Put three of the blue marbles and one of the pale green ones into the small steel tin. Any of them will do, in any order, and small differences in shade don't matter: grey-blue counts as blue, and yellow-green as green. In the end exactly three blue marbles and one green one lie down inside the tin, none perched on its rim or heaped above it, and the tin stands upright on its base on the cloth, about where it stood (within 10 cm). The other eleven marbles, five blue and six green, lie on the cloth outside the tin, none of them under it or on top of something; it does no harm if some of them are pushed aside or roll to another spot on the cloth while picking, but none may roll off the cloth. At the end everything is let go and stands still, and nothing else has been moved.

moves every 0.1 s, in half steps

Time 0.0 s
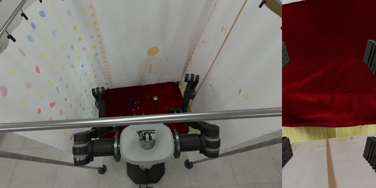C559 R611798422502600502496498600080e586793373 L397830412500600502499498600080e426807348

R486506505500500500490
R471514508498500500490 L496500502
R437528516498500502486 L496498504
R408538525500500504488
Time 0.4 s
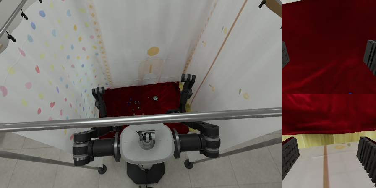C559 R602801425501600502498498600064e580793372 L397830412500600502499498600080e426807348

R388546526498500504485e455510473
R382550529498500504487e465512474
R386552528498498504485
R384552527496500504488
